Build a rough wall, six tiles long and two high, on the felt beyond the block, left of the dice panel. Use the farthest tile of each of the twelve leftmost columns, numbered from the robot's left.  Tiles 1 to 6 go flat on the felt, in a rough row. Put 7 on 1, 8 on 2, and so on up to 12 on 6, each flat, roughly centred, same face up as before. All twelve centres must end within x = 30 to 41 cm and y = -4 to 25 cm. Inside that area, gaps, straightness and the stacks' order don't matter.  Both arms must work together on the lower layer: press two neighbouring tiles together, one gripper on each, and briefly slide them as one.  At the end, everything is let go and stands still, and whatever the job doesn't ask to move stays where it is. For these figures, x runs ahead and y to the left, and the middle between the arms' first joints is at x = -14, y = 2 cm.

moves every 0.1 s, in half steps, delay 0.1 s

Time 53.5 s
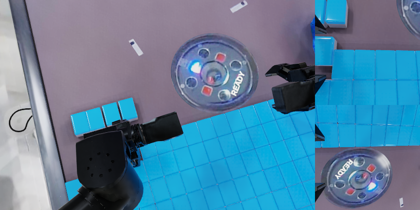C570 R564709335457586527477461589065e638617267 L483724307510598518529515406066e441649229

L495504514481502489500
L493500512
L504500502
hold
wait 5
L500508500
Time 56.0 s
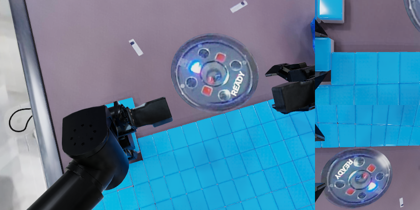C570 R564709335457586527477461589065e638617267 L482728308518598505528500404051e443648235

L498494502
hold
hold
hold
L498458502
L498416502
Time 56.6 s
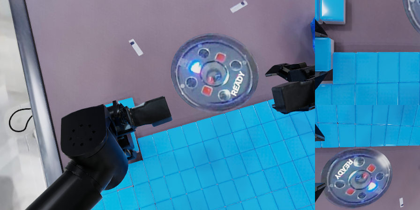C570 R564709335457586527477461589065e638617267 L482727308518598505529500404051e442648235

L523434538
L545472566
L552496584
L545506598
L522518584
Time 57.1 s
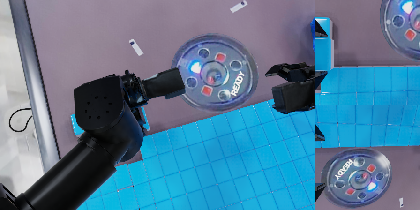C570 R564709335457586527477461589065e638617267 L489717321518598505528500404051e448644245

L507522567
L497534534
L501540512
L498542498e513492513
L498536496e507490511
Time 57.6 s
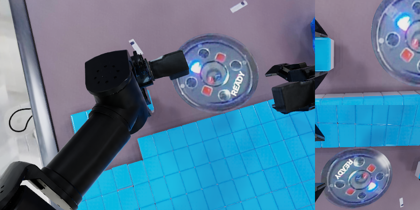C570 R564709335457586527477461589065e638617267 L490724332517598506528501404051e459639255

L492520501
L498512500
L504504500
L504502500
L504502498
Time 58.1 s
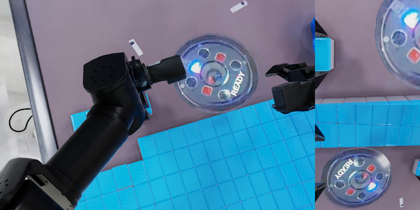C570 R564709335457586527477461589065e638617267 L489729332517598505529500404051e460638257

L504502498
L504502498
L504502498
L504500498
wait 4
L500500500500500500516
L500500500500500500516
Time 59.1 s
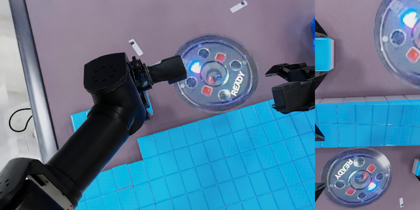C570 R564709335457586527477461589065e638617267 L490729332517598505529500404052e461638257

L500500500500500500512
hold
hold
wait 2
L500486502517498509500
L498472504535496519500
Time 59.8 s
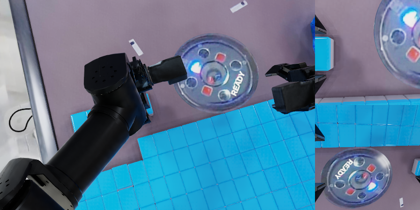C570 R564709335457586527477461589065e638617267 L489728332515598508529503404065e460639255

L506470472537498519500
L508470448537498521500
L511476427537498519500
L514480415537498519500
L513488409535498519500e488534421
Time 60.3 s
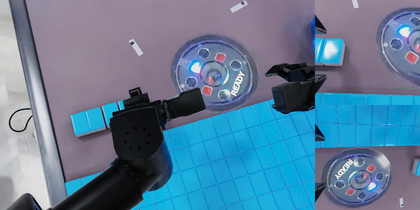C570 R564709335457586527477461589065e638617267 L489719325495590544529543415065e452649239

L517492407535500519500e502532420
L512500423535498521500
L511510433533498520500
L509512459515500511500
L506514476e512508477
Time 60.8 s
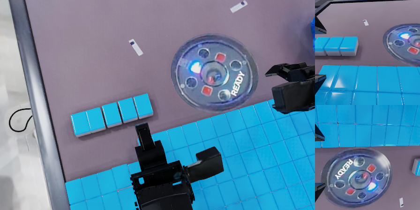C570 R564709335457586527477461589065e638617267 L491715309480568570520573435065e454656221

Le507504490
L498504500
hold
hold
hold
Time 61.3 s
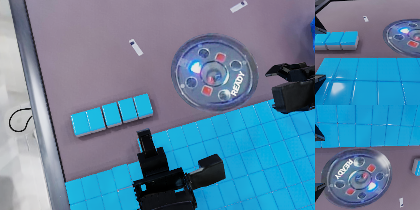C570 R564709335457586527477461589065e638617267 L492717306479568570519573434065e455657217

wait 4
L500508498502498500500
L500516496
L501518492
L498514496
L500508502e509504485
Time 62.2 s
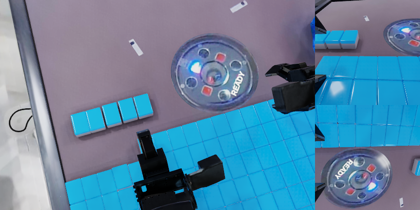C570 R564709335457586527477461589065e638617267 L492719306478567571519574435065e457658216

L498508502e509504487
L496510504
L493506512
L495502514
L493504516492502493500
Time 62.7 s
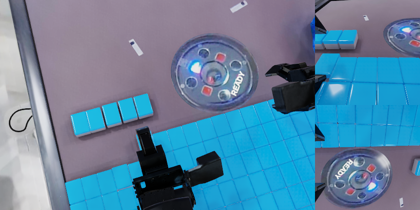C570 R564709335457586527477461589065e638617267 L491720309479568571519574435065e458658215

L493506516487504487500
L486498521487502489500
L489496517490500493500
L495496512481504483500
L500500502466508471500
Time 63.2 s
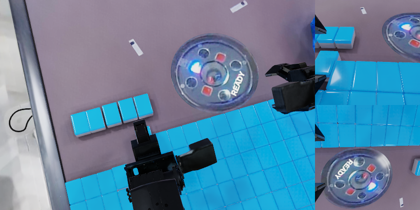C570 R564709335457586527477461589065e638617267 L491722311488578561525562425065e454656220

L491490509466508469500
L495490510466508469500
L493496510466506471500
L491500511466506471500
L489506509464506471500
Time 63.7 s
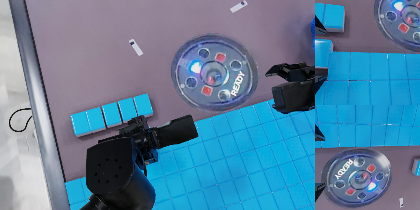C570 R564709335457586527477461589065e638617267 L493723310519594530530523408065e445652227

L487508511464506471500
L487502513481502485500
L489498513
hold
hold
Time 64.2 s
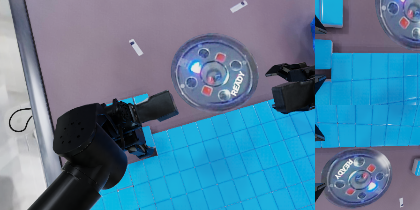C570 R564709335457586527477461589065e638617267 L492724311534594511529500404065e443649233

hold
L502508500
L502516498
L500520498500502500500
L500514496
L500514496
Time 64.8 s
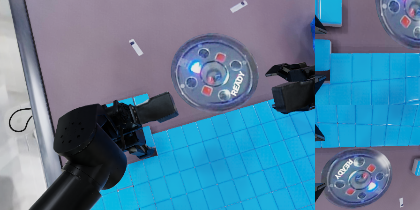C570 R564709335457586527477461589065e638617267 L492726312534593511528501404065e444649233

L502516498
L500512496
L500506496500500500472
L502504496500500500472
L500502496500500500482
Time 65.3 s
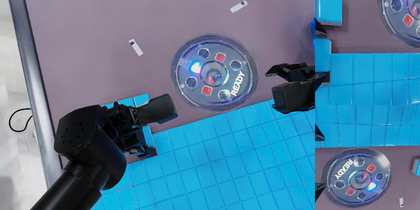C570 R564709335457586527477461589065e638617267 L492728312534593511528501404054e444649233

L500502496500500500488
L500502496500500500488
L500502498500500500488
L498494498
L496486498
L496488500
L496494502
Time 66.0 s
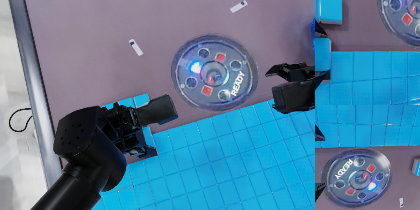C570 R564709335457586527477461589065e638617267 L492727311534593511528501404051e443649233

L496498502
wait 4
L498468502
L500436502
L513438535
L525456562
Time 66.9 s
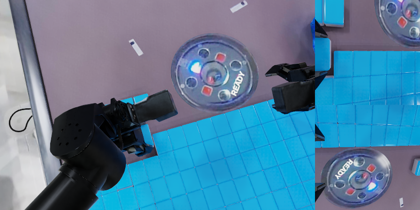C570 R564709335457586527477461589065e638617267 L491721310534593510529500404051e441648232

L538476585
L545492600
L539508589
L531518572
L515534537e541472545
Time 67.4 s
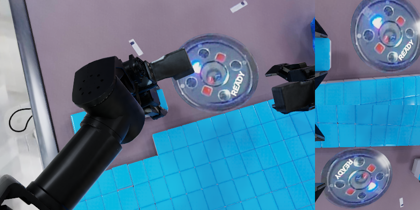C570 R564709335457586527477461589065e638617267 L500717332534593511528501404051e454642250

L507542513e524482526
L494546500
L496544498
L498528498
L500514498
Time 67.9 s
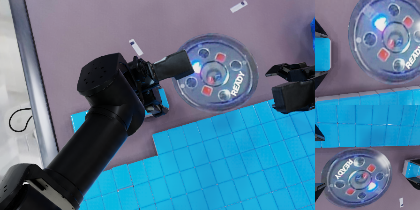C570 R564709335457586527477461589065e638617267 L500727335534593511529501404051e461639255

L506502500
L504502498e499492508
L504502498e499492508
L496502500
L496502500
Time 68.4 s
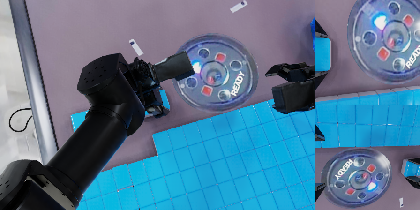C570 R564709335457586527477461589065e638617267 L501728335535593511528501404051e461638256

hold
hold
L498502500498498502516
L498502500498500502516
L504500500500500500512
L508496501
